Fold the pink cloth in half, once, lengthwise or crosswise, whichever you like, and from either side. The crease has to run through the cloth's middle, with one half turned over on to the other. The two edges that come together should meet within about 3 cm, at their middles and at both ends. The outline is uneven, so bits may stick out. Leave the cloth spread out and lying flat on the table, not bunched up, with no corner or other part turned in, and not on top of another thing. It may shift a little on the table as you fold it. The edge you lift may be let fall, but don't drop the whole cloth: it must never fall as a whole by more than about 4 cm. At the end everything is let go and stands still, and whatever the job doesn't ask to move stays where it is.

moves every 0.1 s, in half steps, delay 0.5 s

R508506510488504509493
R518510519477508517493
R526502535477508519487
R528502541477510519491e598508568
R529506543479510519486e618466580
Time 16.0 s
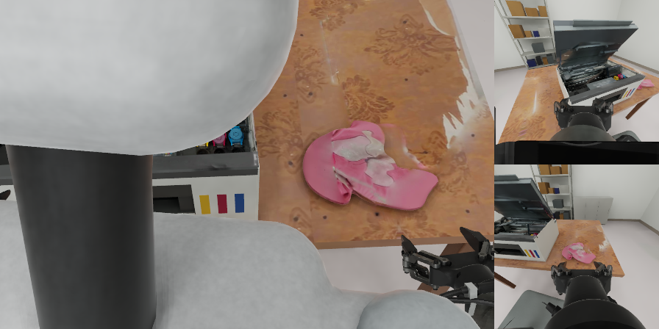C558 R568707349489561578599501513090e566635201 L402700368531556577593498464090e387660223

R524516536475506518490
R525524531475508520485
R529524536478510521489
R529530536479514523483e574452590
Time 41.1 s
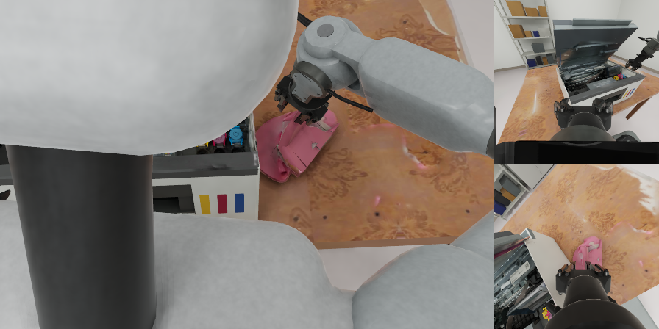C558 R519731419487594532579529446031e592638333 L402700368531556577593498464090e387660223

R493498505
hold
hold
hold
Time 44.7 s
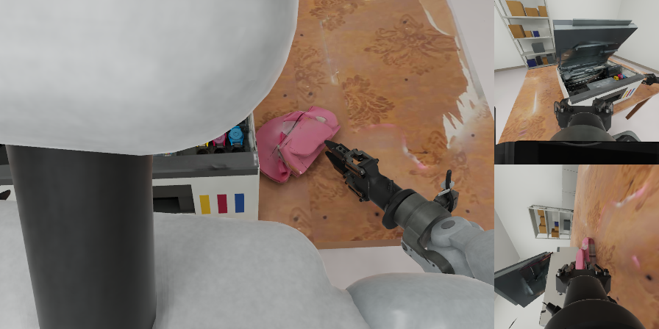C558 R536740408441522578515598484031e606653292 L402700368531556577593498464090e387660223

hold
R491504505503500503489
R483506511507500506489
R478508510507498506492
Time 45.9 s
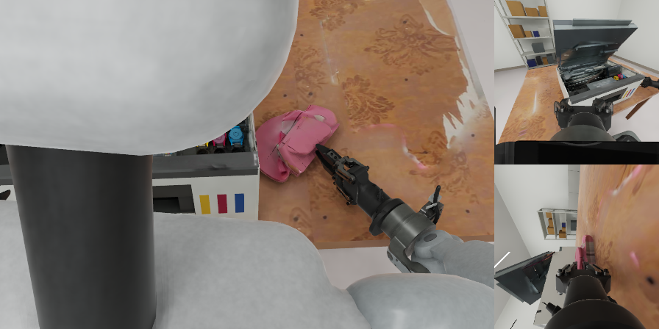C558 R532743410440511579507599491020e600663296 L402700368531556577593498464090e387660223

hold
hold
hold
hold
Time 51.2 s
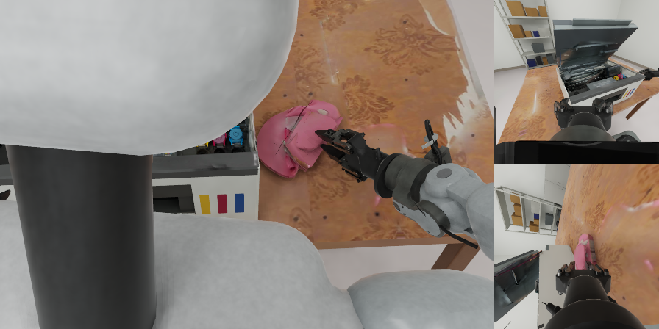C558 R533739412445549568536587466034e609645295 L402700368531556577593498464090e387660223

R500510504
R501518508
R496520506
R487512505
R485508506
R483504506
R486504508
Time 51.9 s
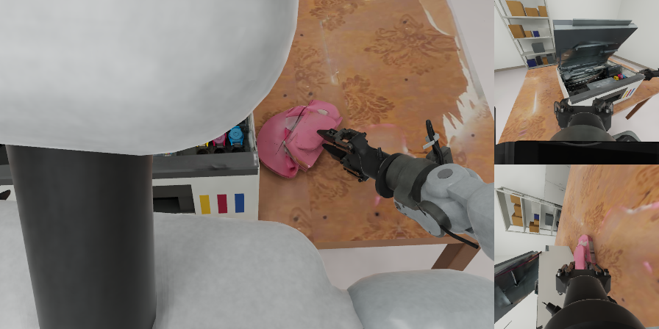C558 R534740412446549568536587467034e609646295 L402700368531556577593498464090e387660223

R484504508
R486502508
R491500504501500502466
R494498502501500502466
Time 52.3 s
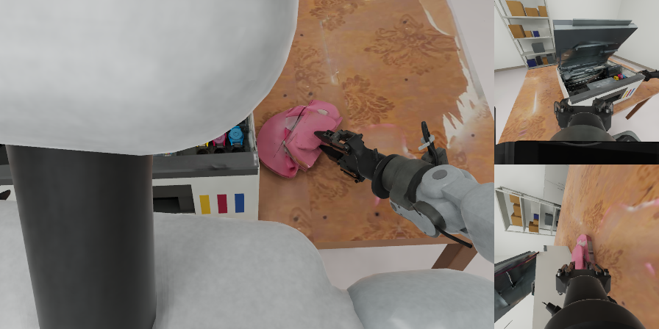C558 R533742414445549568536587466034e607648297 L402700368531556577593498464090e387660223

R496500501500500500477
R496500500500500500491
R496500500500500500491
R497500499498500501491
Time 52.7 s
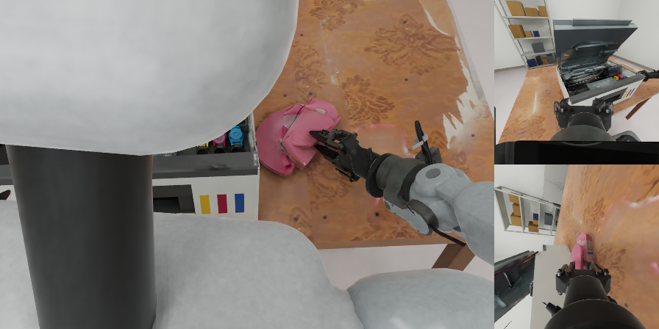C558 R531743415445549568536587466029e606649298 L402700368531556577593498464090e387660223

hold
hold
hold
hold
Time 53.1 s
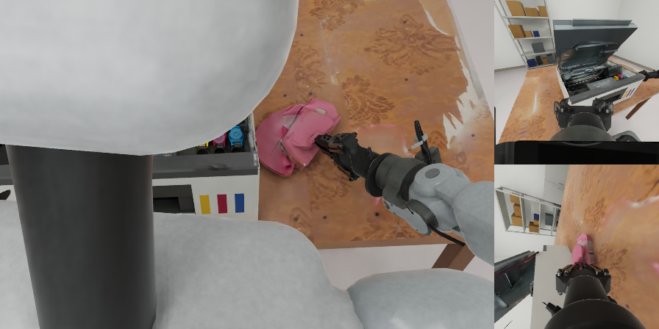C558 R531743415445548568536587467010e606649298 L402700368531556577593498464090e387660223

hold
hold
R512480493499500498491
R527460486498500494491
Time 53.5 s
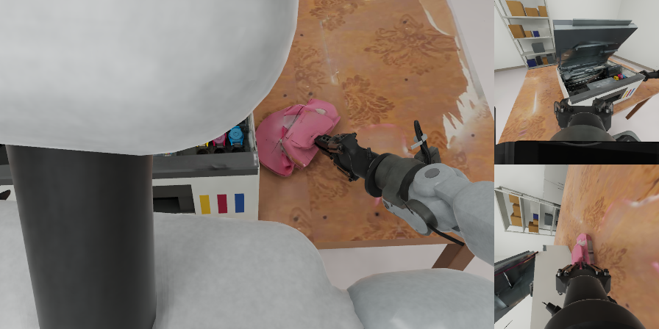C558 R531743415445549568536587466010e607649298 L402700368531556577593498464090e387660223

R544452481497500493491
R551452481497500493491
R557468476497502493491
R559478476499502492491
R560500471497500493491
R557514470496500491491
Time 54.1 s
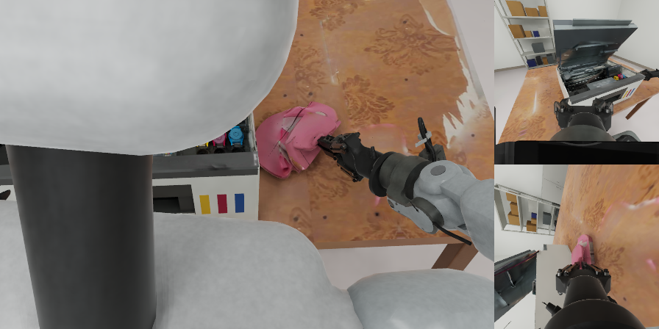C558 R533740412446551566538586464010e609645295 L402700368531556577593498464090e387660223

R560526473497500493491
R560530473496498495491
R562534477495498493491
R561534479497498493491
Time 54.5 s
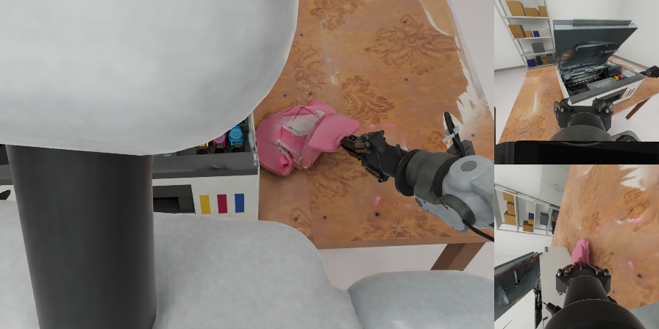C558 R543734407448555565542583463010e612637289 L402700368531556577593498464090e387660223

R559528480498496494491
R563524480498494494491
R568512483497494493491
R569502485496494491491
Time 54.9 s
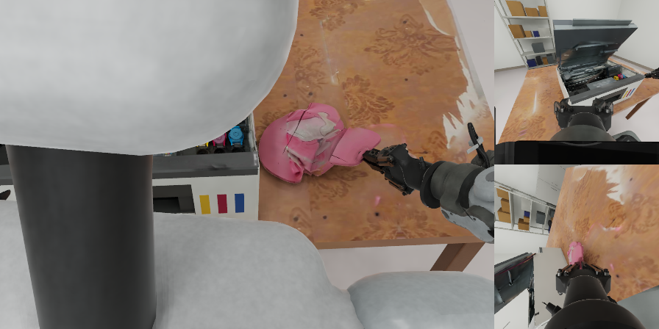C558 R553739402450559563546580461010e613634286 L402700368531556577593498464090e387660223

R570494487499494492491
R572494488499494492491
R572498486497494493491
R570496488497494493491
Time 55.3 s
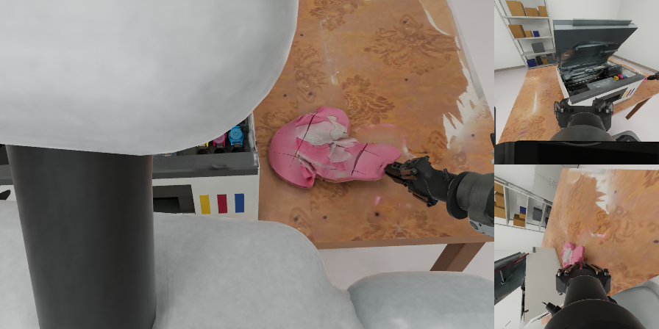C558 R563744397449562560550578462010e614633285 L402700368531556577593498464090e387660223

R547496495
R541496495500498496491
R540496492500496496491
R544498492500496496491
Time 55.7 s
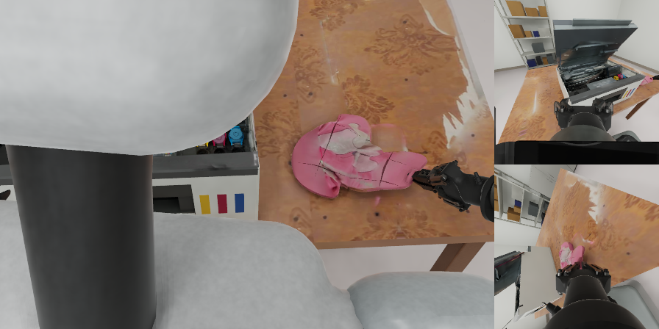C558 R576744393449566555556574463010e614630284 L402700368531556577593498464090e387660223

R530498495e501490508
R525500497499498498491e501490508
R523496498
R524494502501498497491
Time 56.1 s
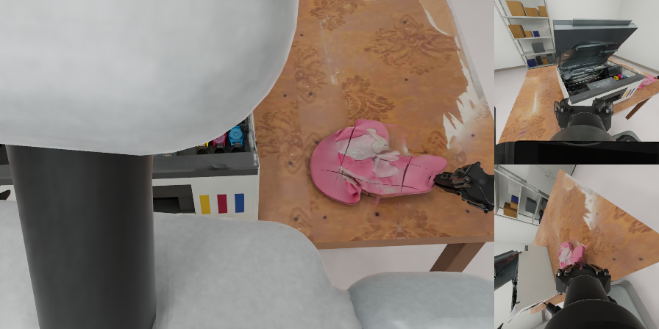C558 R584743391449568552560572464010e615629284 L402700368531556577593498464090e387660223

R518500496
R518500497
R518500496499498498491
R516500496
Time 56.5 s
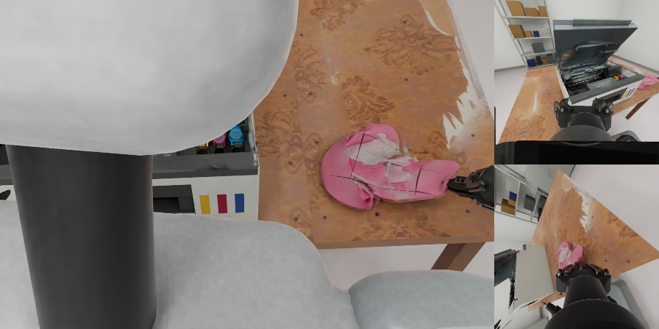C558 R590744390449569551562571465010e615628284 L402700368531556577593498464090e387660223

R513498500
R509498501
R504500500
hold
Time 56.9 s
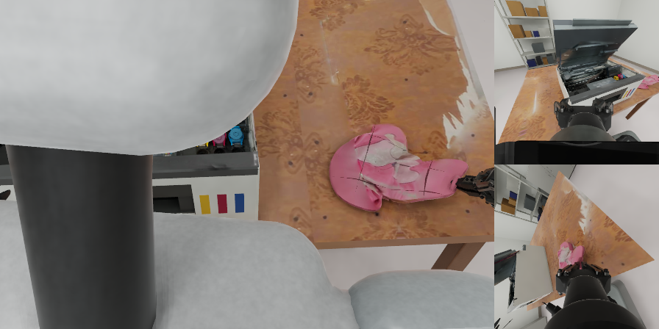C558 R593743389449570550563570466010e615628285 L402700368531556577593498464090e387660223

hold
hold
R493482503496500482491
R485464506490500467491
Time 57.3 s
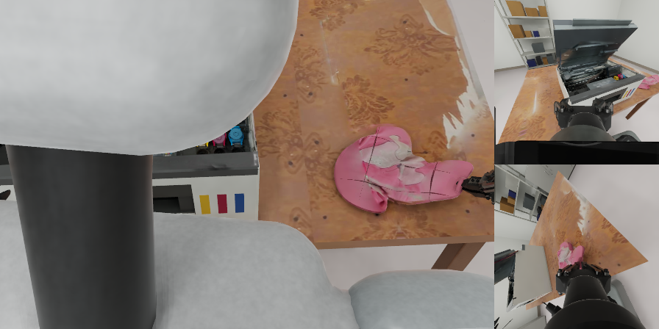C558 R595743388449570550563570466010e615628285 L402700368531556577593498464090e387660223

R468438516492498467491
R471440519494498466491
R466446517494498466491
R464448518491498465491
R458454520491498465491
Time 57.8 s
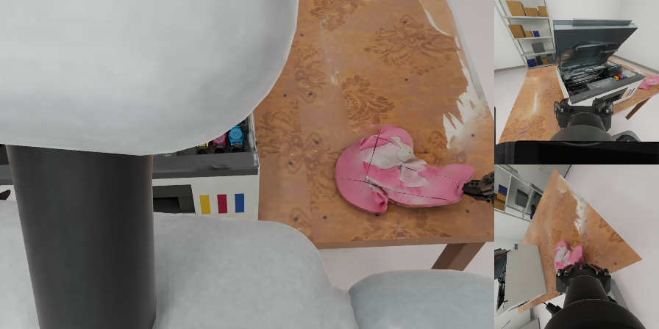C558 R595744387456577546569562463010e615626283 L402700368531556577593498464090e387660223

R452458525494496466491
R445466523492496467491
R446470522490498467492
R441476524490496467492
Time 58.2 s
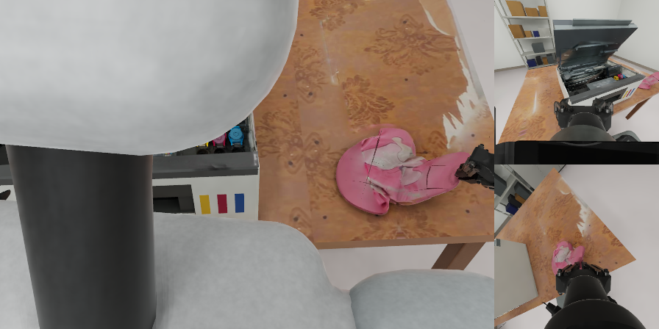C558 R592735389479590539583537459010e616622280 L402700368531556577593498464090e387660223

R441480524492496467492e476522601
R438488523490496467492e465520611
R442492522489494466492
R441498524489496466492
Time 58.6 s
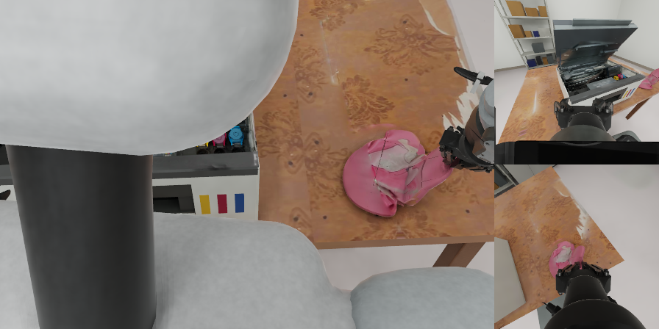C558 R587729391505595531589510456010e614625288 L402700368531556577593498464090e387660223

R441504520489496466492
R442510522489496466492e413438650
R448510522488496464492
R463500531488494457492
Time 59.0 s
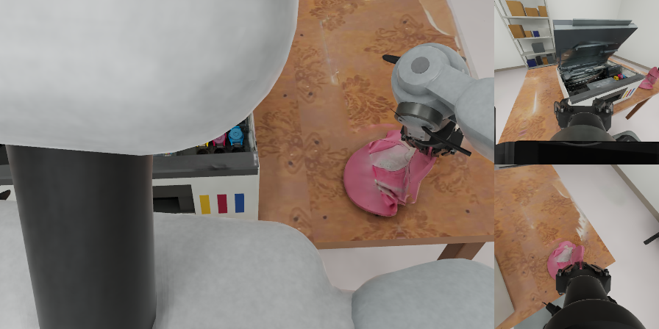C558 R579725393529593523588483457009e609630308 L402700368531556577593498464090e387660223

R461504532489494459492e331430636
R460510530491494459492
R461514527491494459492
R455516523495496474514
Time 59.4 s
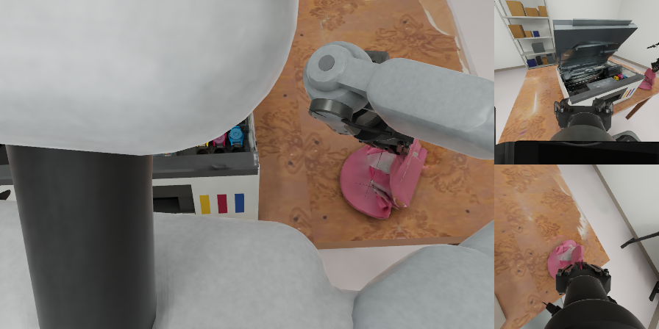C558 R569728395551585514581458459009e594628333 L402700368531556577593498464090e387660223

R452512525499494492512
R473506512500498500509
R477506507504500509508
R475508507506500517507
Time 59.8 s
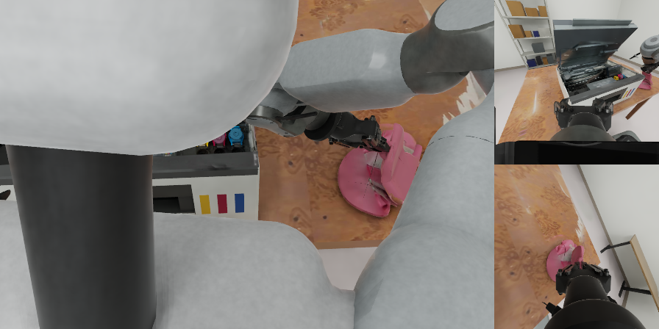C558 R563730398572569508567434465009e565617357 L402700368531556577593498464090e387660223

R475504507505500519505
R487500505503502514500e536508488
R489500504504502511500e538512488
R487506499503502514500
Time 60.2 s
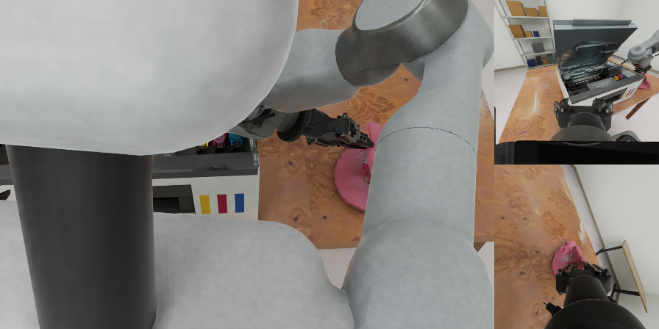C558 R556732402576564509563430467020e550618363 L402700368531556577593498464090e387660223

R485504499503500514500
R489500504505500513500
R487498505505502513500
R491498504504502511500
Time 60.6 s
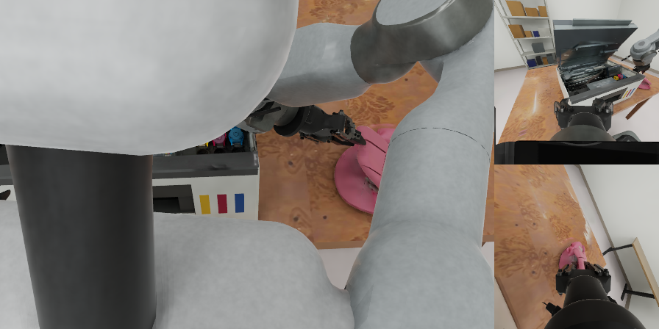C558 R552733404569571512570438465026e555617361 L402700368531556577593498464090e387660223

R494498502503500507500
hold
hold
hold
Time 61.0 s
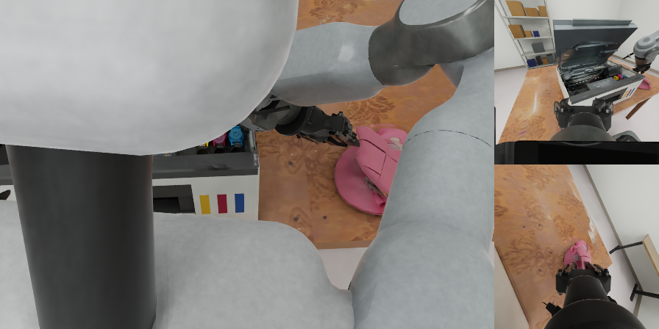C558 R549734404562577513575445463026e560617360 L402700368531556577593498464090e387660223

hold
hold
hold
hold
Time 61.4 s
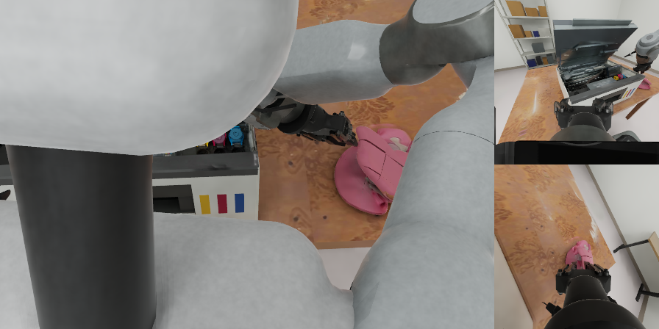C558 R548734404559579514577449463026e563615358 L402700368531556577593498464090e387660223

R507490502502504512507
R514482503505508524507
R525480503505512530505
R525490499505514530500
R522502496505514530500e585516442
R517512494505512530500e580530440
R512526491505512530500
R509534490505512530500
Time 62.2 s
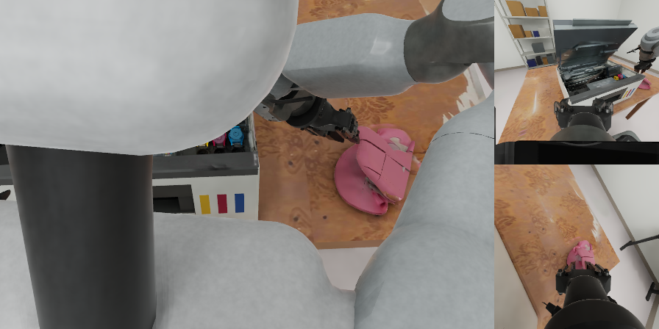C558 R549732405550585515582459459032e570613355 L402700368531556577593498464090e387660223

R506534493502508516500e533542464
R508534493e514548482
R497534493
R499530492
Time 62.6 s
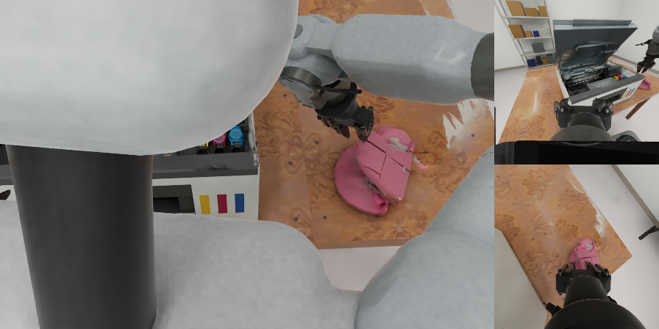C558 R551733406531594516585480451032e585615344 L402700368531556577593498464090e387660223

R499522496
R499514498e502526493
R499514498e504530492
R498518494
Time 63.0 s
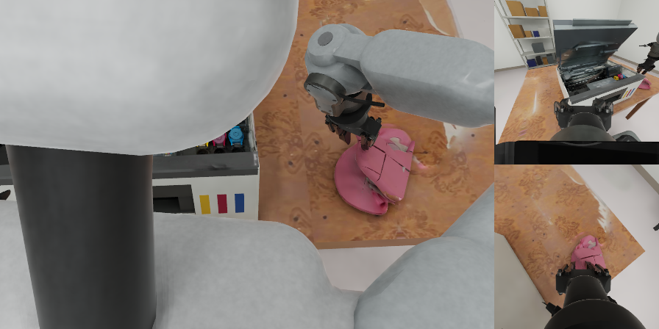C558 R551738405522596516584489447032e591621338 L402700368531556577593498464090e387660223

R502520493
R502520495
R502518493
R502514493e502518493
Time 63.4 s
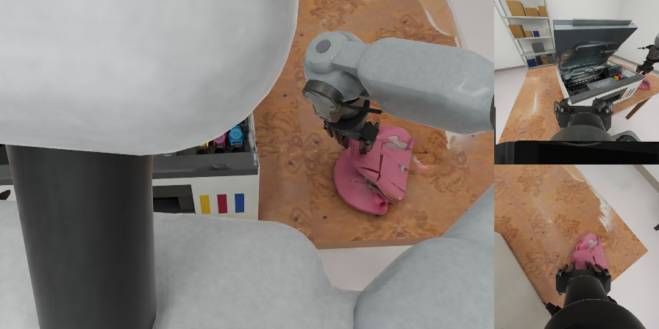C558 R551741406522596517585489448032e591625338 L402700368531556577593498464090e387660223

R504510492e502518493
R503510490
R505508490
R505508490
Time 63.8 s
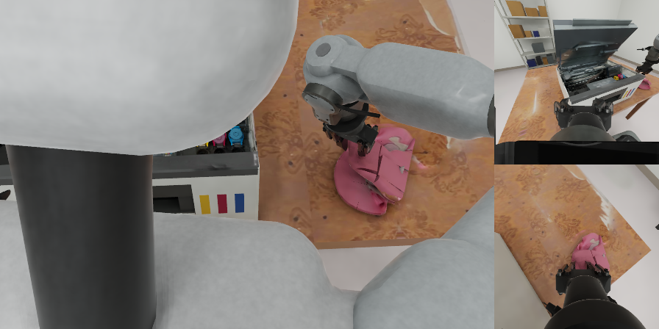C558 R551744406522596517584490447032e591627338 L402700368531556577593498464090e387660223

R504508492
R504506492
R502504495
R501502497
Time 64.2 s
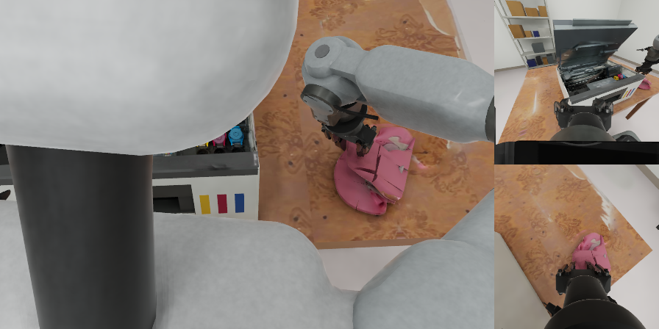C558 R550744406522596517585490447033e591629337 L402700368531556577593498464090e387660223

hold
hold
hold
hold
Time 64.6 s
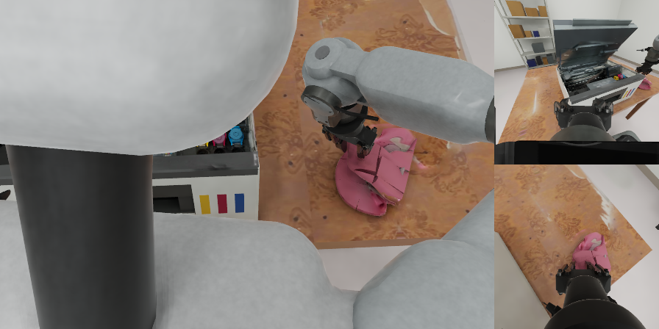C558 R551745406522596517584490447033e591629337 L402700368531556577593498464090e387660223

hold
hold
hold
hold
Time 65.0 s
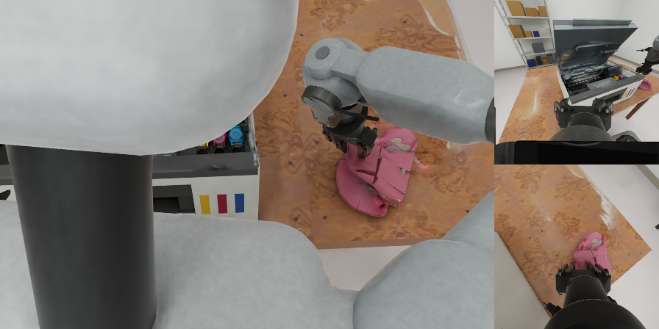C558 R551745405522596516584489447033e591630337 L402700368531556577593498464090e387660223

hold
hold
hold
hold
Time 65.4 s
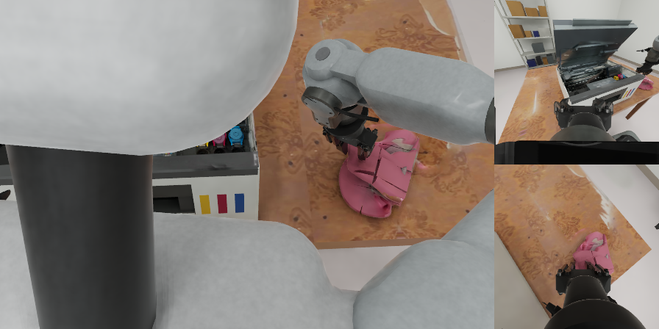C558 R551745405522596516584489447033e591630337 L402700368531556577593498464090e387660223

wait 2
R500490500
R500480500
R499476503
R498474505
R498472505
R498472505
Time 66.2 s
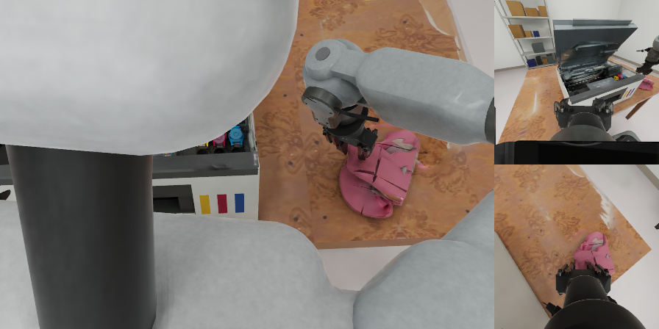C558 R551745405522596516584489447033e591629337 L402700368531556577593498464090e387660223

R498482505e505504492
R499492503e504508494
R498500501
hold
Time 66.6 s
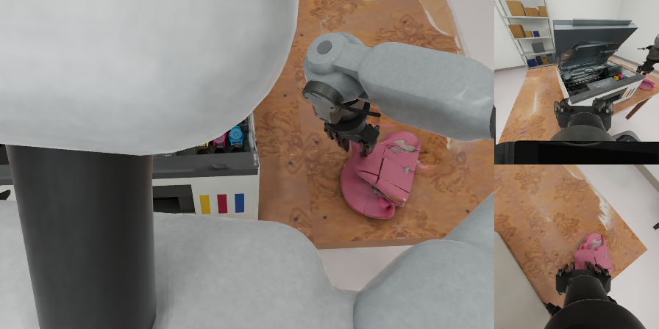C558 R551741404523596515584488447033e592628337 L402700368531556577593498464090e387660223

R499498503
hold
hold
hold
